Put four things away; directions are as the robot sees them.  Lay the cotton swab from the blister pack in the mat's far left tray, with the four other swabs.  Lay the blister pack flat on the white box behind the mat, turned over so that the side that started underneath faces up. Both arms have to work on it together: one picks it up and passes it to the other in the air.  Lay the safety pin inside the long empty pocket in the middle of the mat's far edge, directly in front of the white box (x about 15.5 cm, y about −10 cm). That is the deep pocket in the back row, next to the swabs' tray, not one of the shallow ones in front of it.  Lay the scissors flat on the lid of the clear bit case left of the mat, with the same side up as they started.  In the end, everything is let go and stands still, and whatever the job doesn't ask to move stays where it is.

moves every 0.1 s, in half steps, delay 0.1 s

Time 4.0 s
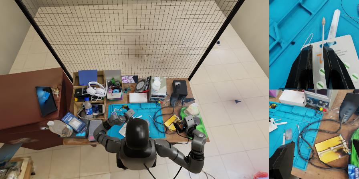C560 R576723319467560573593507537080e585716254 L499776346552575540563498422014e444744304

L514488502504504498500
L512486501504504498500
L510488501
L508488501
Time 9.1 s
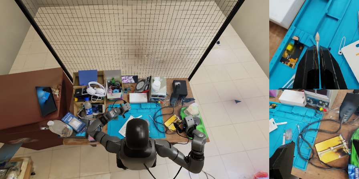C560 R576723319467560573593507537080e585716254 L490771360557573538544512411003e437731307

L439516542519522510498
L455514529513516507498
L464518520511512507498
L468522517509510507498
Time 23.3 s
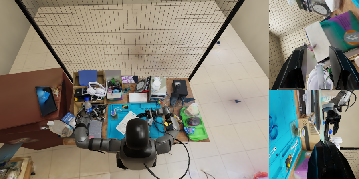C560 R508752336401507488493400500001e570736310 L454741356572520566460590516030e427711287

R505464513496518536499
R503466508494518538499
R503476506451508523499
R502482504408494514499
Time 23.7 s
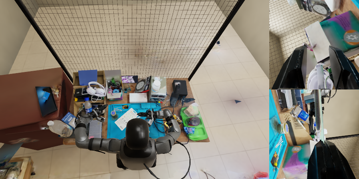C560 R508747338401488499512401505001e572737308 L454741356572520566460590516030e427711287

R502490500375482506499 L515496488500512498500
R506496501365480505499 L533492477500522498500
R510506503361482503499 L546492467498530498500
R511516505353482500499 L550492463498532496500
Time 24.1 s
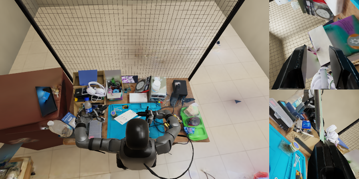C560 R507743336402483495510422562001e570731313 L457739354577519561462590519030e427711288

R519520512346484495499 L550492463498532496500
R522522518334484492499 L550492465498534496500
R524526519320482490499 L550492463496534496500
R518514504319476498499 L548494463496534496500
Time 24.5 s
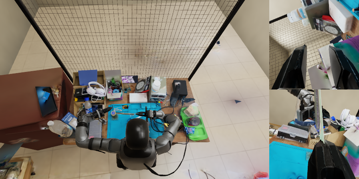C560 R508743338401484499501483599001e570724317 L466737349587517546469592525030e427712288

R501502488350474508500 L544496463496530498500
R497494490386478508500 L540496468498526498500
R495492491413480507500 L533496473498522498500
R496488498449486505500 L522498484500514498500
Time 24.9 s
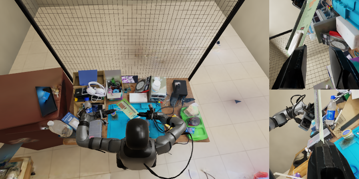C560 R509744338401484502491565576001e577722311 L472736343594515531475593529030e427713290

R500490502460490502500 L518500486498512498500
R500492502464492502500 L517498488500512498500
R502496502462492502500 L518498486500512498500
R502492502466494502500 L515500488498510500500
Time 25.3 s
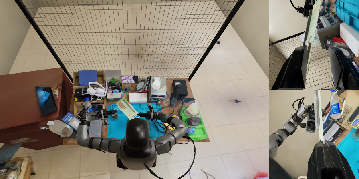C560 R509744338401483500486583554001e578726308 L475735341596514525479593530030e427715290

R504494502468494501500 L515498488498510500500
R502494502468494503500 L515498490500510500500
R502494502468494503500 L515502488500510500500
R504494502478496502500 L511502491500508500500
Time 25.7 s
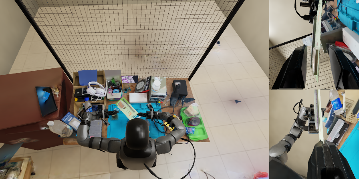C560 R508744338401483500484592536001e577729307 L477734339597514520481593531030e427715291

R506494503490498501500 L507502495
R504496502e499508494 L504500496
Re499508494
hold
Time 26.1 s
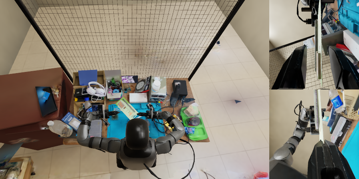C560 R509743339401483500484594529001e577731307 L478734339597514518481593532030e428715291

hold
hold
hold
hold
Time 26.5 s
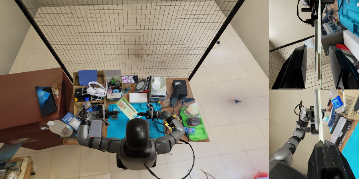C560 R509743339401483500484594529001e577732306 L478734339597514518481593532030e428715291

hold
hold
hold
L513504505498498498500
L525508511498496496500
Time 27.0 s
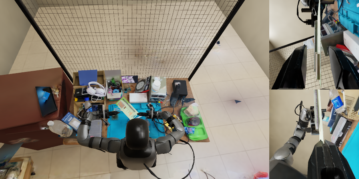C560 R509743339402483500483594529001e577732306 L479735339598514517481593532030e428716292

L535506514497496494500
L531502515499496494500
L527500511
L519500508
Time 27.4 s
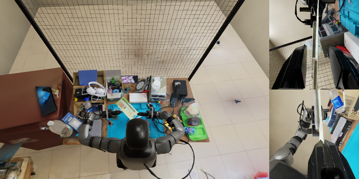C560 R509743339402483500483594529001e577732306 L484736340598512518483594530030e428719293

L515498506
L515498506
L515498506
L515496506
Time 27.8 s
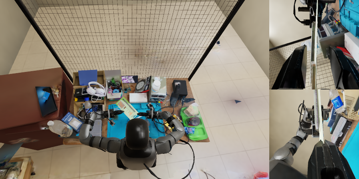C560 R509743339402483500483594529001e577732306 L487737341598512519483594530030e428721294

L513496505
L512496503
L508496503500498498470
L504494502500498498470
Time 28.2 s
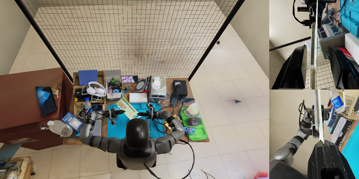C560 R509743339402483500483594529001e577732306 L489737342597512519483594530024e429721295

L502494502500498496483
hold
hold
L500496502
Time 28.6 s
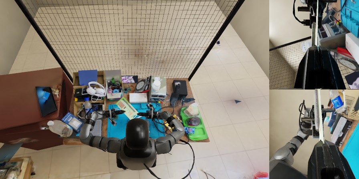C560 R509743339402483500483594529001e577732306 L489737342597512519483594530001e429722295

hold
hold
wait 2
R500500500500500500518
R500500500500500500518
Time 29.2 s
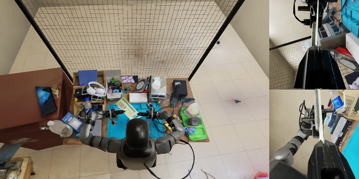C560 R509743339402482500483594529003e577732306 L489737342597511520484594529001e429722294

R500500498500500500513
hold
hold
hold
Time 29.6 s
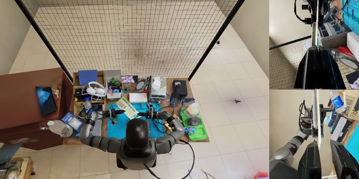C560 R509743339402482500483594529017e577732306 L489736342598510520484594530001e429722294

hold
R530502499504504496500
R561506499507510493500
R561506499509508493500
R561500495515512492500e527496457 L516506520492488499500
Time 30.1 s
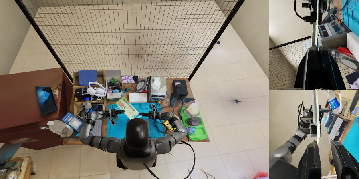C560 R515744339401485503487594532017e580730303 L489736342598510520484594530001e429722295

R567498493522518486500e530494443 L534508542484474498500
R555496496517516488500 L530500537485478494500
R552486500522514486500 L532502542483476492500
R559486496524518486500 L533510548481470494500
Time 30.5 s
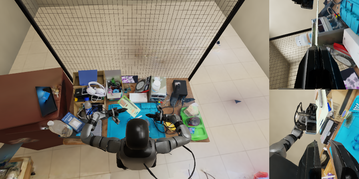C560 R526744337401491512497592540017e585728295 L493738348595512529481596521001e430725296

R551492493517516488500 L528506537485476494500
R549482493521516488500e515482453 L528508541485474494500
R559480492522518486500e516478447 L531518548481472494500
R553484494520514486500 L528510537485478492500
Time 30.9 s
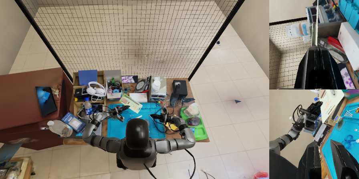C560 R535744336402497522508587548017e588724288 L498741355590514542481598508001e431729297

R524482503515506494500 L526516539484474496500
R504490504508500499500 L529522545482470496500
L540526555477466493500
L536530558477464493500
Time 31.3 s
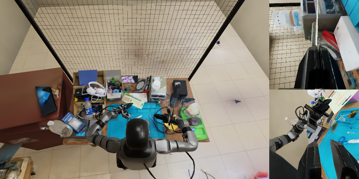C560 R540741335403499526514583554017e589722283 L503745364582516555484599495001e436736300

Re499512494 L532536558476462495500
Re497516494 L532542556476462495500
L526544553478462498500
L519544548480466500500
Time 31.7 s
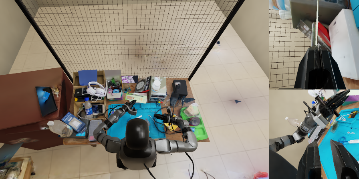C560 R540741335403499526514583555017e589723283 L509751374569522569493597476001e445744305

L512534536486474502500
L509528527492484503500
L510522521498490502500
L512518515500494502500e528512505
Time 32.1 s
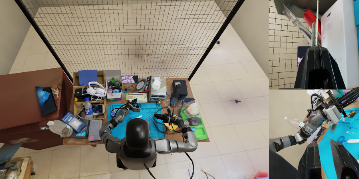C560 R540741335403500526514583554017e589724283 L511759380558530576497594465001e452748308

Re497514494 L513512513502496500500
Re497516494 L511504511502498500500
L509504509502498500500
L511500507
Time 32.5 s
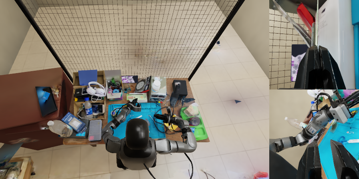C560 R540741335403499526514583554017e589726282 L511763383555531577499593463001e456749309

L511500507502500500500
L511504507502500502500
L512504503
L510504501
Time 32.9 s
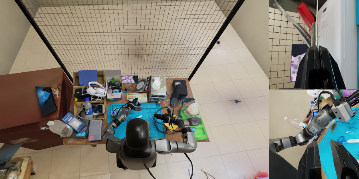C560 R540741335403500526514583554017e589726282 L512763384554530579501593464001e458750309

L508502497
L509500495
L509500495
L509500495
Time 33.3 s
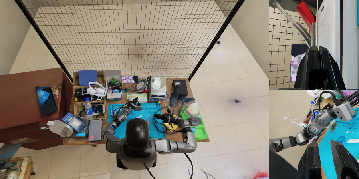C560 R540741335403500526514583554017e589726282 L512764385554530579501593464001e458750310

L509500495
L509500495
L508498497
L506500497
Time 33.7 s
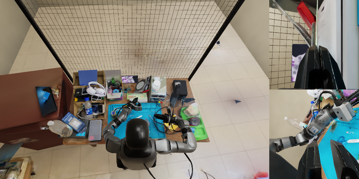C560 R540741335403500526514583554017e589726282 L512763385553530579500594465001e458749310

L504500496
L504500498
L504500498
hold
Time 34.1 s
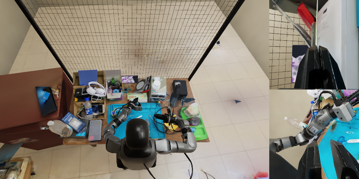C560 R540741335403500526514583554017e589726282 L513763385554530579499594465001e458749310

hold
hold
L498502500498498500536
L498502500498498500536
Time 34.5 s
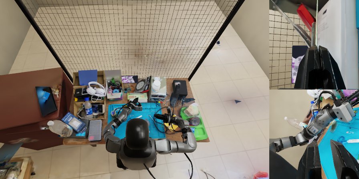C560 R540741335403500526514583554017e589726282 L513764384554531578499593464006e458749310

L496494504502496498526
L495494506502498500507
L496500504
L496500502
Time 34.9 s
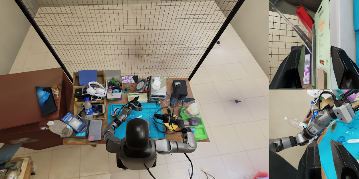C560 R540741335403500526514583554017e589726282 L514764384555531578499593464036e458750309

L496500502
L490504483
L486506462
L492496447
L502488448
L508478461
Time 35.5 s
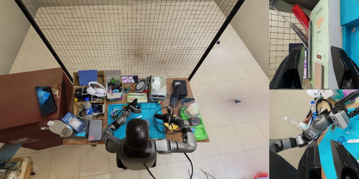C560 R540741335403500526514583554017e589726282 L511765378553533578498592462036e455751306

L512452465504502496500
L506436462
L505446472
L505468487
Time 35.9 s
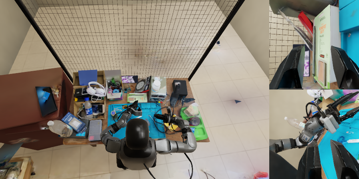C560 R540741335403500526514583554017e589726282 L512759372554533578499593462036e453752303

L502490496
L502492498
L504492498
L504492498
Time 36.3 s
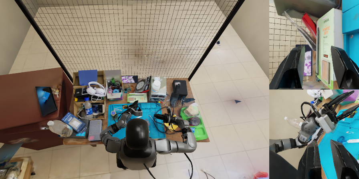C560 R540741335403500526514583554017e589726282 L512757371554532578499593462036e453752303

L502494498
L502496498
hold
hold
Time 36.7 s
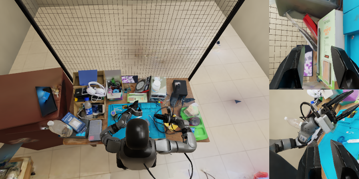C560 R540741335403500526514583554017e589726282 L512756371554531578499593463036e453752303

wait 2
L498500486487498493490
L495500471471494485490
L492504461460492480493
L490508459458492479500
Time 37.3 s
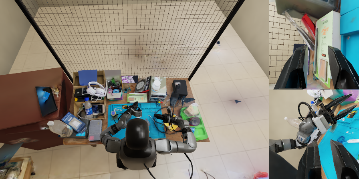C560 R540741335403500526514583554017e589726282 L511756368554535576504589455027e453752302

L492514459458494479500
L492518459456492479500
L494520459456492479500
L492522459456492479500
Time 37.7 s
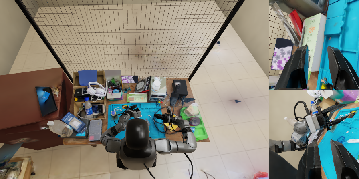C560 R540741335403500526514583554017e589726282 L510758362555546569517575436026e454754299

L494524459456494479500
L494526459456494477500
L494528459456494477500
L497528457454496479500
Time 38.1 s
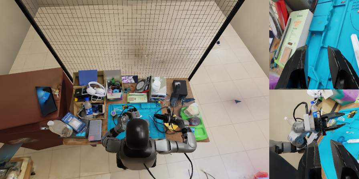C560 R540741335403500526514583554017e589726282 L508762356558555560530555422026e455756296

L496528459454496479500
L499530458454496479500
L498532460456496479500
L500528464462496482500
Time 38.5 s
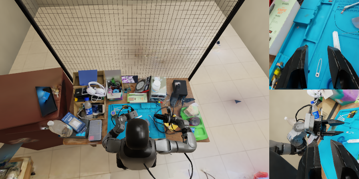C560 R540741335403500526514583554017e589726282 L506767351563560549539529413026e457758294

L501524470469498485500
L503522474475500489500
L504522478479502492500
L504522480481502494500
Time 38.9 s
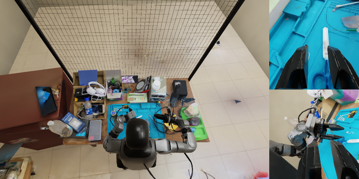C560 R540741335403500526514583554017e589726282 L505770347567561542544513411026e458759291

L504522480483502494500
L506520481483502494500
L506520481485502492500
L506518483487502495500
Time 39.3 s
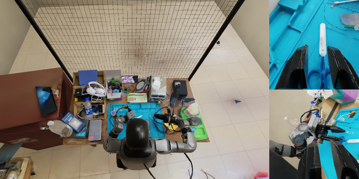C560 R540741335403500526514583554017e589726282 L505773346568562538546505411026e458759290

L508512485490504495500
L509506487492504497500
L509506487494504497500
L509508487494504499500
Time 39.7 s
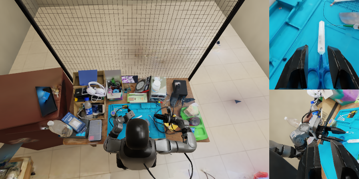C560 R540741335403500526514583554017e589726282 L504774345569562537547501412026e458759289

L509506489496506500500
L509504491496506500500
L505504494
hold
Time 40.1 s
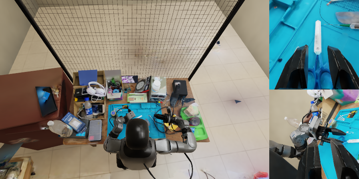C560 R540741335403500526514583554017e589726282 L506775344570562535545499411026e459760289

hold
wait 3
L502510502
L504520504
L506524505
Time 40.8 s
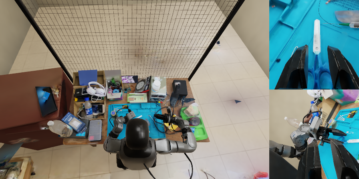C560 R540741335403500526514583554017e589726282 L506776343570563534544499410026e459760289

L508522505
L506518505
L506516503
L506510501
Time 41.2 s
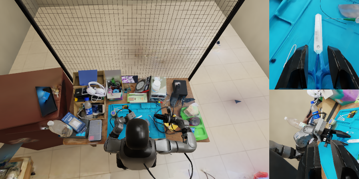C560 R540741335403500526514583554017e589726282 L506780344570563534544499410026e459760287

L504508500
L502508498498498500475
L500506498498498500475
L496506500498498500487
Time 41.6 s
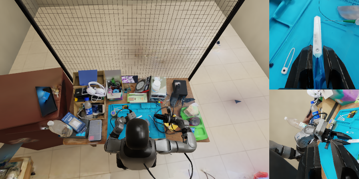C560 R540741335403500526514583554017e589726282 L508780345571562534543500410013e460760287

L496506498498498500489
L496506498498498500489
L496506498496498502489
L496492500
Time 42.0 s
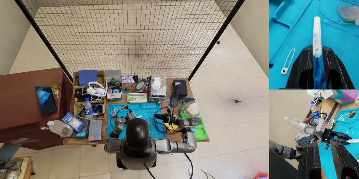C560 R540741335403500526514583554017e589726282 L508780345571561534543500410013e460760287

L494480501
L495458506
L501438510
L503450508
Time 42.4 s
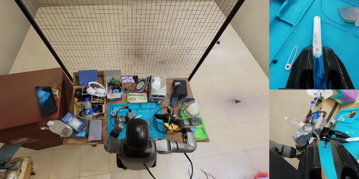C560 R540741335403500526514583554017e589726282 L507777345570563533545497411013e459760290

L502474504
L502490502
L502490504506500499490
L502488504508502499490
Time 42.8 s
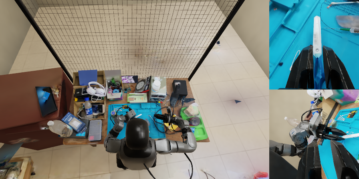C560 R540741335403500526514583554017e589726282 L507774345570564532545496411013e459759293

L501488506508502499490
L501490506
L500494504
L502496502
